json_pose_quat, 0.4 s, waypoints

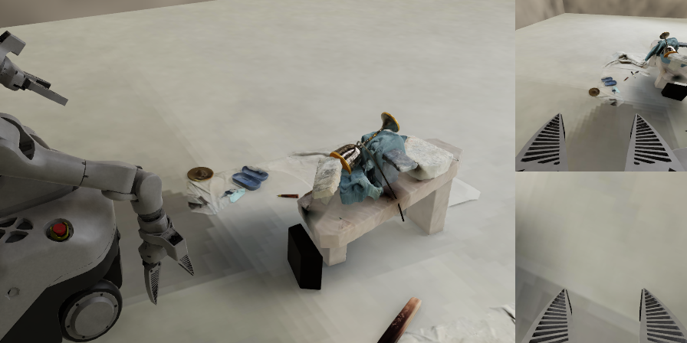R 415 -223 69, 15 -4 -99, -97 -19 -14, 119. L 343 272 462, 77 1 -63, 0 -100 -1, 119. Base. Camera -156 -1412 1199, 50 70 -51, 81 -58 0
{"right": {"position": [0.415, -0.223, 0.069], "rotation": [0.031, -0.768, 0.636, -0.070], "gripper": 0.119}, "left": {"position": [0.343, 0.272, 0.462], "rotation": [0.005, -0.903, 0.001, -0.429], "gripper": 0.119}, "base": [0.000, 0.000, 0.000]}

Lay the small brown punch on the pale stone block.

{"left": {"position": [0.343, 0.272, 0.463], "gripper": 0.118}, "base": [0.019, -0.007, 0.036]}
